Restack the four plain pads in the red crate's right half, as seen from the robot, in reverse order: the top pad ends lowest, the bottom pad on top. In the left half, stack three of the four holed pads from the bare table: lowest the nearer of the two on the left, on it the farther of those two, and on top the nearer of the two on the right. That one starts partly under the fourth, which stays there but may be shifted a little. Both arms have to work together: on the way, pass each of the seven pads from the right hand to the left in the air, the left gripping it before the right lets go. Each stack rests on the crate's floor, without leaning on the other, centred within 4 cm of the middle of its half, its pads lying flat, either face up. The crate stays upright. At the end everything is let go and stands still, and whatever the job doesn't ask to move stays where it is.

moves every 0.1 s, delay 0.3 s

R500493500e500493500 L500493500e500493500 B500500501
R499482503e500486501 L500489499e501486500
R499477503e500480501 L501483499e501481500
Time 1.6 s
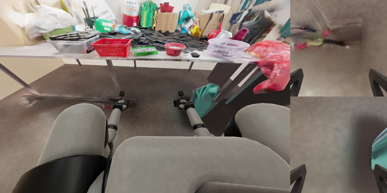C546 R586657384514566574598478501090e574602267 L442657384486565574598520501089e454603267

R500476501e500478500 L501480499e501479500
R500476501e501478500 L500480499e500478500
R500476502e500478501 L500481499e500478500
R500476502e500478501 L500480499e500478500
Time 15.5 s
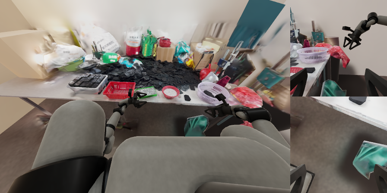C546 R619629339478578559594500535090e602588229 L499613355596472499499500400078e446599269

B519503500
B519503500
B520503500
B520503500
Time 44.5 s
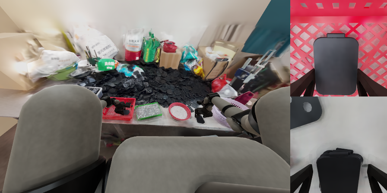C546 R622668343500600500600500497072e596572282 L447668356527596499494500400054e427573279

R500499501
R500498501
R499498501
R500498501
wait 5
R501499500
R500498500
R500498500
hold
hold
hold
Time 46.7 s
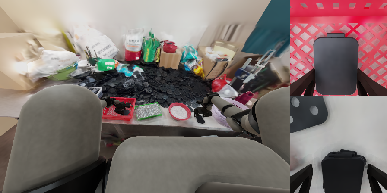C546 R620667344500600500600500498060e596572283 L447668356527596499494501400055e427573279

R500499501500500500492
R501499500500500500492
L498499500
hold
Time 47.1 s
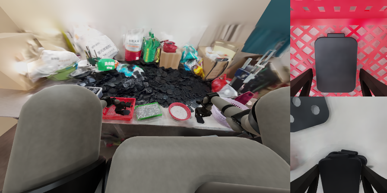C546 R620667344499600500600501498054e596572283 L447668356527596499494501400063e427573279

hold
hold
R501499500500500500519
R501499500500500500519
R501499501500500499514
R501500500
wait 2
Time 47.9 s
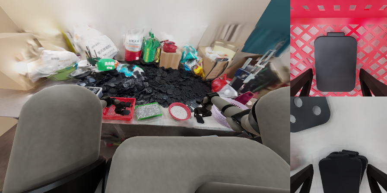C546 R620667344499600500600501498072e596572283 L447668356527596499494501400063e427573279

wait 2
R500501500
R500502500
R500502500
R498500502
R497500502
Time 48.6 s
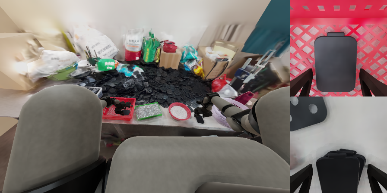C546 R621667343500600499600500498072e596572283 L447668356527596499494501400063e427573279

R498499503
R498500502
R498499502
R499499501
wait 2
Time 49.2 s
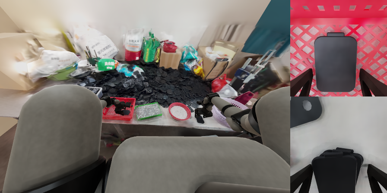C546 R622668343501600499600499498072e596572283 L447668356527596499494501400063e427573279

hold
R500499500
R500498500
R500498500
R498498501
R498498501
R498499501
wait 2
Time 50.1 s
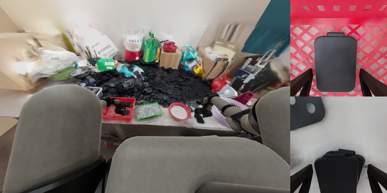C546 R621667344500600500600500498072e596572283 L447668356527596499494501400063e427573279

hold
hold
hold
R500499500
hold
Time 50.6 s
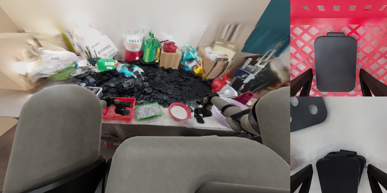C546 R620667344500600500600500498072e596572283 L447668356527596499494501400063e427573279

R500498500
hold
hold
R503499498
R502499499
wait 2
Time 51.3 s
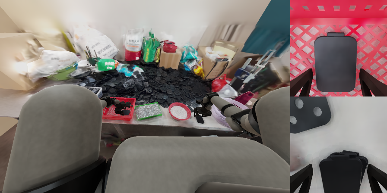C546 R620667344500600500600500498072e596572283 L447668356527596499494501400063e427573279

hold
hold
hold
R500501500
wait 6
R501500500
R501501500
hold
hold
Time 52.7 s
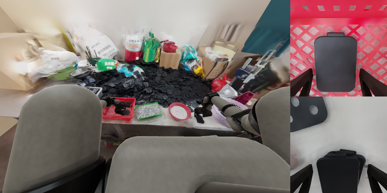C546 R621667344500600500600500498072e596571283 L447668356527596499494501400063e427573279

R498500501
R498500501
hold
hold
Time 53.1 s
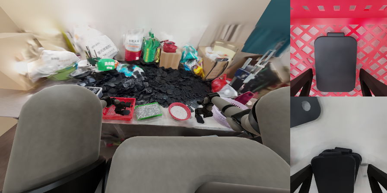C546 R622667343501600499600499498072e596571283 L447668356527596499494501400063e427573279

hold
R499499500500500501473
R499499500500500501473
R500499500500500500485
R501499500500500500492
R501500500500500500492
R500499501500500500492
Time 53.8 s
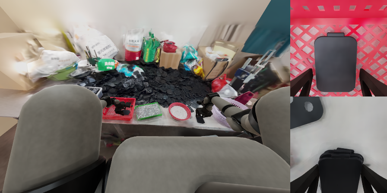C546 R621667343500600499600500498054e596571283 L447668356527596499494501400063e427573279

hold
hold
hold
hold
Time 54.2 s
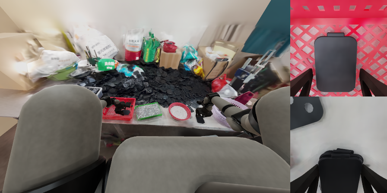C546 R621667344500600500600500498054e597571282 L447668356527596499494501400063e426572279

hold
R500497499 L500497500
R500494500 L500495500
R501484499 L500489500
R502475498 L501484501
R497461498504496503490 L500468501
R487452499509492507490 L499454500
R476455497513487511490 L498442501500499496500
R473463494514484513490e533473461 L498438500499499493500
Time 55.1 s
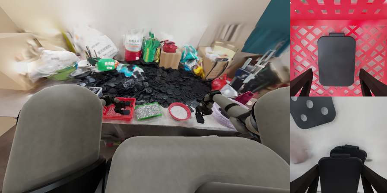C546 R617657346495600503600504502054e602569277 L448661356528596499494501400063e423568277

R462472494515483516490e526472466 L506442498499499487500
R458472497516483516490 L517445498499499481500
R453477497516482517490 L530461499499499476500
R452479498516482517490 L538477498499499474500
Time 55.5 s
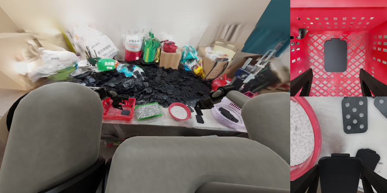C546 R604640348474594522595520525054e614561264 L450639355539592498495500400063e416558274

R449482498515482517490 L544489496498500472505
R446483498515482517490 L548494495498500472505
R445483500516483517490 L548494497498499472505
R446482501517483517490 L548490499499499471500
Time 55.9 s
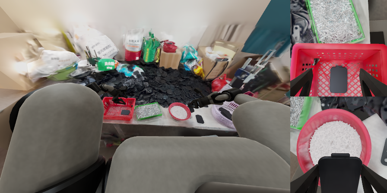C546 R583630350445576534577532555054e618556256 L464625355569573498495502400065e414558272

R445481503518482518490 L547489499499499471500
R441480503518482519490 L548491498498500471500
R442479504518482519490 L548491498498500471505
R443481504517482518490 L548489499499499471505
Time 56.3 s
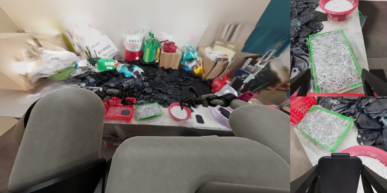C546 R561622351421552532552531580054e616563255 L482622354591541498497501400069e420570272

R443479505517483518490 L547489499499499472505
R443473507519483519490 L545489499499499472500e542538499
R451477506516485517490 L538490499499499476500e539531500
R458482505513488514490 L532491499499499480500
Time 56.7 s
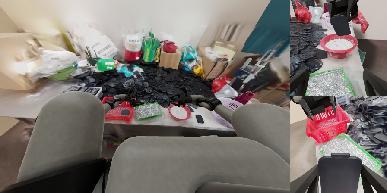C546 R539615352404523518523519596054e607578258 L500618354600503498498501400074e431584273

R472486504509492509490 L520493500500500487500
R481490503506495506490 L513494501500500491500
R492495502503498503490 L505496502500499496500
R498499501 L502498501
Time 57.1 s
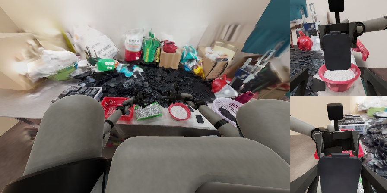C546 R522608353400502503503503600054e596588265 L513615353597477498498500400075e443593273

hold
hold
hold
L509500501
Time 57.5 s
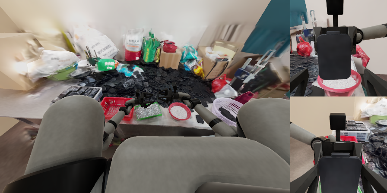C546 R521607354400500502502500600054e593590267 L514614353597474498498500400075e446595273

L516500501
L519498501
L512499500
L511500500
L511500501
L512499500
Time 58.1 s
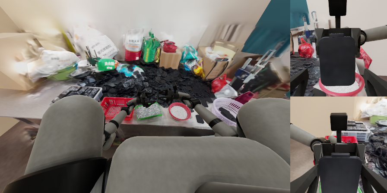C546 R521607354400499502502500600054e593590267 L518614354596473499499500400075e448595274

L511499499
L510499500
L510499500
L510499500
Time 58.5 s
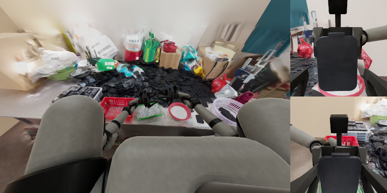C546 R521607354400499502502500600054e593590267 L521614354596473500500500400075e449596274

L507499500500501500470
L504498500500501500470
L503498500501500500483
L502498501501500500492
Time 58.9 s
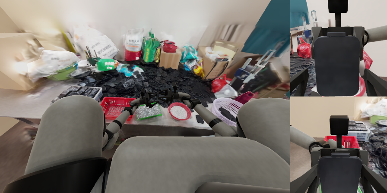C546 R521607354400499502502500600054e593590267 L523614354596473500500500400062e450596275

L502498501500500500492
L502498501500500500492
L502498501
L502498501
L502498501
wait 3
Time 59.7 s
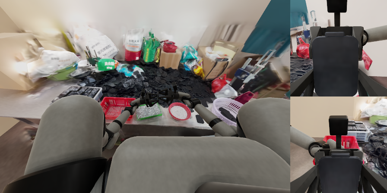C546 R521607354400500502502500600054e593589267 L524614354596473499499500400054e451596275

hold
R500499499500500500514
R500499499500500500510
R500500500500500500507
L497501500
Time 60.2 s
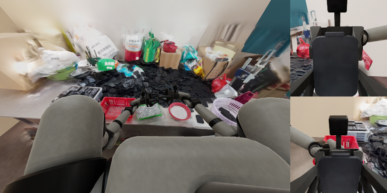C546 R521607354400500502502500600056e593589267 L524614354596473500500500400054e451596275

L496502500
L497501500
R507499500 L495501500
R514499500 L492500500
R530503499496503497509 L483500499500500502490
R545506500493507493509 L474501499500500503490
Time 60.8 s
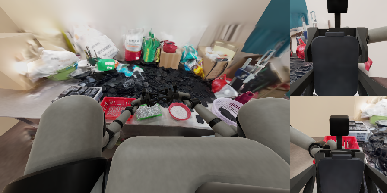C546 R521607354400500501501500600064e594589267 L525614354596472499499500400054e451596275

R554515499487514487506 L463505500500500509490
R552519497483519484500 L458507501501500515490
R553524495480520482500 L455508502501500521490
R554525494480519481500 L456509503501500524490
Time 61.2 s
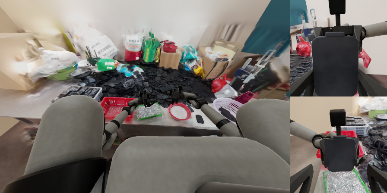C546 R535609353401508509510509599072e601583262 L517616353597478499498499400054e445593274

R554522494480519481500 L457510502501501525490
R554521495481519482500 L457511501501501524490
R553522494481519482500e514468494 L459512499501501524490
R553522494480519481500e510474498 L460512499501501525490
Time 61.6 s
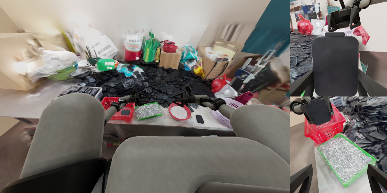C546 R555618352412537529541530586072e613570254 L500619355600508499499501400054e431585273

R552521494480519482500 L459511500501501525490
R553518495482520482500 L458510501501501524490
R552516497483520482500 L458510500500500524490
R554518497482519481500 L458510500500500524490
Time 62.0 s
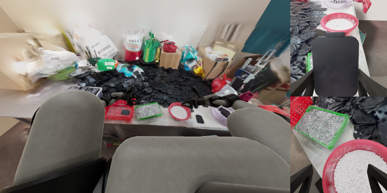C546 R576628349433566535569537562072e618560253 L484624355591541498497501400054e422573272

R550521499482519482500 L458509500501501524490
R545522501483519483500 L458509501501501524490
R543526502483519483500 L462508500501501523490
R541529502483519483500 L465507501501500521490
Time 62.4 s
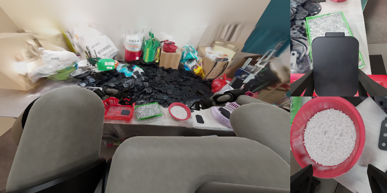C546 R598637345463589527591528530072e617559258 L467629355573569497496501400054e416563272

R532528503486516486500 L472505501501500516490
R524526504488513488500 L477504500501500513490
R514517504492508492500 L485503499500501509490
R507509505495505495500 L491502499500501506490
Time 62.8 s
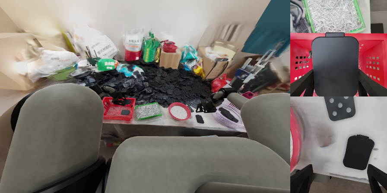C546 R617650343491599509600509499072e609566269 L453632355550586498495500400054e414557272

R503502505498502497500 L495501500
R501499504 L498501499
hold
Re501495501
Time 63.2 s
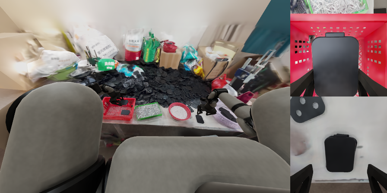C546 R622656343500600500599500489072e602569278 L449633356542591499495501400054e414555272

Re501495501
R501498501
R502497501
R501499500
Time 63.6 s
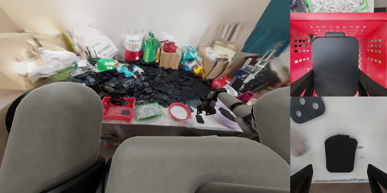C546 R620657343500600498600500491072e601568279 L449633356542591498495501400054e414555272

hold
hold
hold
hold
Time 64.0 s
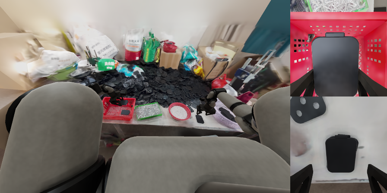C546 R621656343500600499600500490072e601568279 L449633356542591498495501400054e414555272

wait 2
R500501500 L499506499500500502490
R500504500 L498512499500500503490
R501509499 L499528499500501507490
R500514498 L499541500501502509490
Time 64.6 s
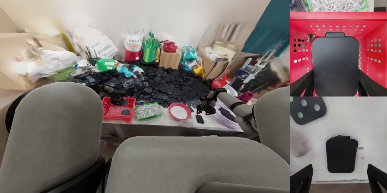C546 R621656344500600500599500490072e601568280 L448634355541591498495500400054e414556273

R497520499 L504555497500502507490
R497523499 L505560497500502505490
R497519499 L507550497
R496514501 L510537498
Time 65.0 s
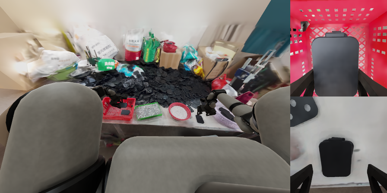C546 R623661343501600500599499489072e599568281 L445647356528596499493501400054e417561275

R496509502 L508522501
R496506502 L505513503
R497504502 L504506504
R498503500 L504504502
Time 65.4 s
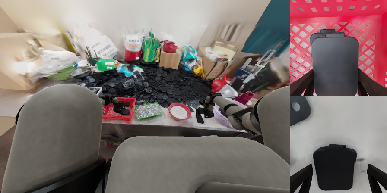C546 R623667342501600499599499489072e596570284 L446664354525597496491499400054e423569277

R498501500 L503502501
R498501501 L502501501
L502500502
R498500501 L502500501
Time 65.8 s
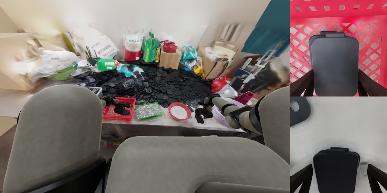C546 R623668342501600499599499489072e594570285 L447666354525597497491499400054e425571278

L502500501
L502500501
L502500501
hold
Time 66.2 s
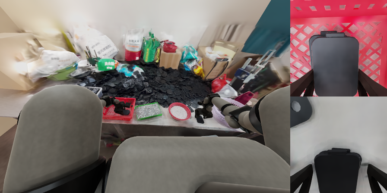C546 R622669342501600499599499490072e594570285 L447666354526597497491500400054e425571278

hold
hold
hold
hold
